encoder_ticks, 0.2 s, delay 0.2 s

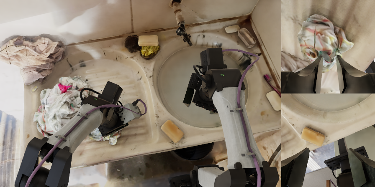R joints -8 77 72 -71 6 22, 234 -265 168, 21 -12 -97, -50 -86 0, 73. L joints -33 101 63 -46 9 43, 252 61 30, 1 -19 -98, -98 -22 3, 26. Camera -10 -13 946, 39 -7 -92, -19 -98 0
1959,2929,2868,1235,2112,2296,73,1669,3199,2769,1526,2148,2542,26

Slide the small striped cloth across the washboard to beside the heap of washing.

1959,2929,2868,1235,2112,2296,74,1648,3327,2927,1526,2131,2468,15
